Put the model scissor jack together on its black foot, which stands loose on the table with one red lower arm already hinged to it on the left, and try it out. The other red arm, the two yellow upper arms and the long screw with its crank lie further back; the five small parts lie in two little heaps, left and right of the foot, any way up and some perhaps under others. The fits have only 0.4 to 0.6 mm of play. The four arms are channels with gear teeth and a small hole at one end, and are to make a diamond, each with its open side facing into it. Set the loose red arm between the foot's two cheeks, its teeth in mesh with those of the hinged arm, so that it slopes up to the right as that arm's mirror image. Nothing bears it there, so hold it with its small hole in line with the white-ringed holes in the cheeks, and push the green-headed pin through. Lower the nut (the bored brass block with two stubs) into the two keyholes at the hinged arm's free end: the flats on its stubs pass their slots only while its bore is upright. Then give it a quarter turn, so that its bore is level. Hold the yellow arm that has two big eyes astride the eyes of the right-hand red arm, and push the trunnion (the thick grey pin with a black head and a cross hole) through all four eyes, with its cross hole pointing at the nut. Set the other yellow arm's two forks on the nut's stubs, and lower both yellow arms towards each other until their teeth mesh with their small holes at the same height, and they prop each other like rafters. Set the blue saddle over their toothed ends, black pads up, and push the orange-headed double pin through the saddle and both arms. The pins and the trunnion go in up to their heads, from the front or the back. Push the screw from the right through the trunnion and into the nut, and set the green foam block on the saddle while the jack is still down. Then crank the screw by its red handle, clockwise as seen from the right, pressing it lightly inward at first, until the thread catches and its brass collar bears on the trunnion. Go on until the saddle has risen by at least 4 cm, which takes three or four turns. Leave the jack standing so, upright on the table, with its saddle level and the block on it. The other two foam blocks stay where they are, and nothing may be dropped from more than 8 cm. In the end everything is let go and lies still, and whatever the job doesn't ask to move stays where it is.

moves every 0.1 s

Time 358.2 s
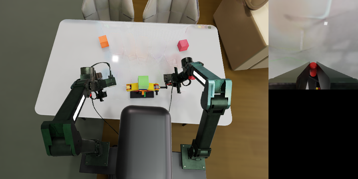C571 R559729336459591499502500400013 L456704324520591537475468591063

R497500500
R497499501
R497499501
R497499501
R497499501
R497498501
R497498501
R497498501
R497498501
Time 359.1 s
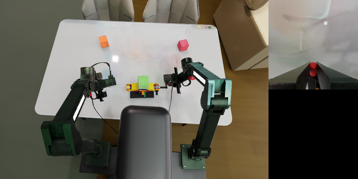C571 R559729336459591499502500400013 L456704324520591537475468591063

R497498501
R498499500
R498499500
hold
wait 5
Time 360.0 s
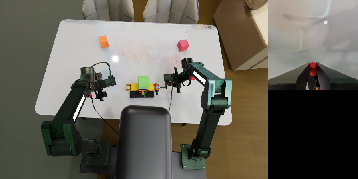C571 R559729336458591499502500400013 L456704324520591537475468591063

R499506495
R500513491
R500515485
R499514481
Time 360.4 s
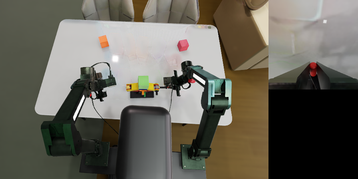C571 R558733333457590498502499400013 L456704324520591537475468591063

R500508483
R500507478
R500503473497500498490
R500499475497500498490
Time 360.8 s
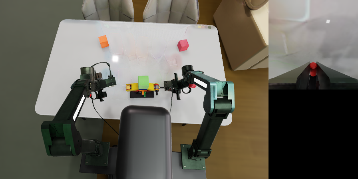C571 R558733328456590502501503400013 L456704324520591537475468591063

R500494476497500498490
R500491480498500498490
R499486481497499498490
R499483487
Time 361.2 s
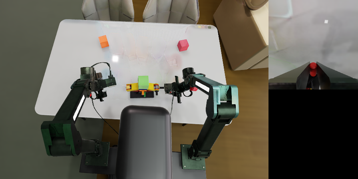C571 R558729322457590501501501400013 L456704324520591537475468591063

R499481491
R499480496
R498478501
R497477506
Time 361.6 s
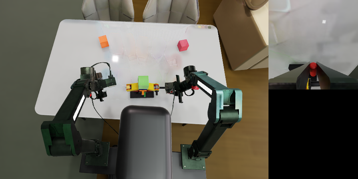C571 R558722320458591498501499400013 L456704324520591537475468591063

R498481510
R497481515
R496484518
R497487518
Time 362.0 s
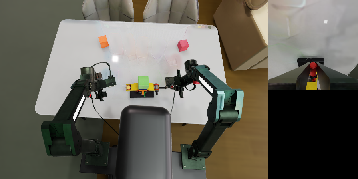C571 R558716326458591501501501400013 L456704324520591537475468591063

R497492516
R497495515
R497498518
R497500520
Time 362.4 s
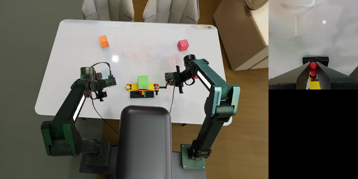C571 R558716332459591498501498400013 L456704324520591537475468591063

R497504519
R497507518
R497511515
R497513513
